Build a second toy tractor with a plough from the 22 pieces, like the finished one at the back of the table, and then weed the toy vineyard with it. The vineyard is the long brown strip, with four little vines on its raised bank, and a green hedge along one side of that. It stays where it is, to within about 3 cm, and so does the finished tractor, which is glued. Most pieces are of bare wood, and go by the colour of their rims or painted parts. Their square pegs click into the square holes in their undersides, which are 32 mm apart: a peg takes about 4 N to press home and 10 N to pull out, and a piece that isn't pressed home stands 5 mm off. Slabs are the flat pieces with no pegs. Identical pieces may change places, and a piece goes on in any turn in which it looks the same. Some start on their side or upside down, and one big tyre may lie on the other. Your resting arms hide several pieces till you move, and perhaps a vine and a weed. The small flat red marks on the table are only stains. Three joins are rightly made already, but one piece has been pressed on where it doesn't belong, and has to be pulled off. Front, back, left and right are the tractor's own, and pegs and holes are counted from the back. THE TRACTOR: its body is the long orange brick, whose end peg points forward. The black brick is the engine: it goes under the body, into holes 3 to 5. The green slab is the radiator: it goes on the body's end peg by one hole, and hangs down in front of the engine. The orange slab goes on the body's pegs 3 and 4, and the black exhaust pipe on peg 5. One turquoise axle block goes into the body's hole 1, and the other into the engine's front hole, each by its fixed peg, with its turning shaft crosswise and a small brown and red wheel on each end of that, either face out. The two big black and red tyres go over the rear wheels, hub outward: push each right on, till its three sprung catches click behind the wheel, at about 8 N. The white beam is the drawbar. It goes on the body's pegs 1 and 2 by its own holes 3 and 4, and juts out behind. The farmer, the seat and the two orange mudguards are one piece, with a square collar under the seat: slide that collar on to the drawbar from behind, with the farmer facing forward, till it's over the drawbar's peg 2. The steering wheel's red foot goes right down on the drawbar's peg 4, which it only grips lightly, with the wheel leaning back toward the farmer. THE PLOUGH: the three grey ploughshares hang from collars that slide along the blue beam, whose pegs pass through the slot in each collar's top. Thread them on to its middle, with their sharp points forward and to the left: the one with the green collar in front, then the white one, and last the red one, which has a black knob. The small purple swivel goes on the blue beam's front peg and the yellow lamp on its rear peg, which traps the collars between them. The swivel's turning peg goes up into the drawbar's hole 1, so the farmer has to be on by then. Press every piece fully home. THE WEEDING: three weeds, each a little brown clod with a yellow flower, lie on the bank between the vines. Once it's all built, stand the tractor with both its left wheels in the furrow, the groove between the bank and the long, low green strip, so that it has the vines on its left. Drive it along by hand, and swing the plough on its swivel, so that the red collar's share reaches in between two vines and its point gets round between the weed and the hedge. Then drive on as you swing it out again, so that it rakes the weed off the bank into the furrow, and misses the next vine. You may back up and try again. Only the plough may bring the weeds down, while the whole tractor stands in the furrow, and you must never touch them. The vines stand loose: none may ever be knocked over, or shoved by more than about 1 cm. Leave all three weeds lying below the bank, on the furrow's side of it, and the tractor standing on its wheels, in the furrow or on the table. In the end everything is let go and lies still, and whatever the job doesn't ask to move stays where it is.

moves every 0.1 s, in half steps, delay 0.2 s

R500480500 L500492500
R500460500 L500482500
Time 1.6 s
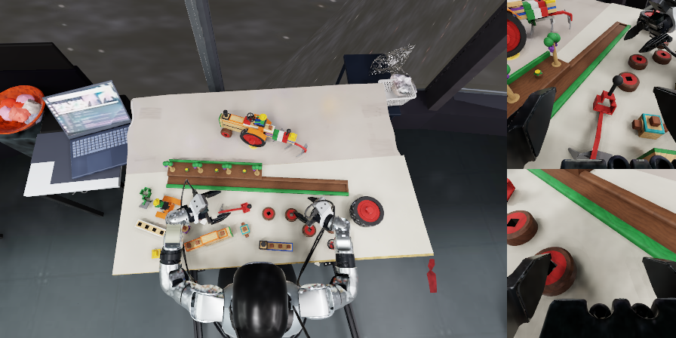C568 R542749314434548558571514569083e570723240 L473723309587529541545491411083e432718245

R498432501 L500474500
R498418501 L500468500
R498422501 L500472500
R510428503505510504500 L489456505504488499500
